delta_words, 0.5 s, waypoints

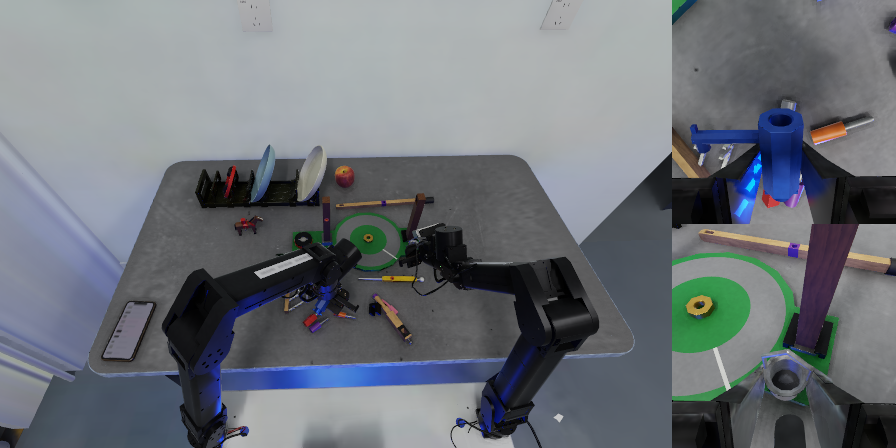R 233 787 557, -29 63 73, 93 1 36, 31. L -19 778 385, 0 98 19, 83 11 -55, 28. Camera 832, 1 78 63, 100 -1 0

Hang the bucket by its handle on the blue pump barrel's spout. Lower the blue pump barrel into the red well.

R left 128 up 1 near 11 tipnear 1 ccw 22 tipright 1 close 31 L left 26 up 19 away 81 tipaway 26 ccw 11 tipright 9 close 28
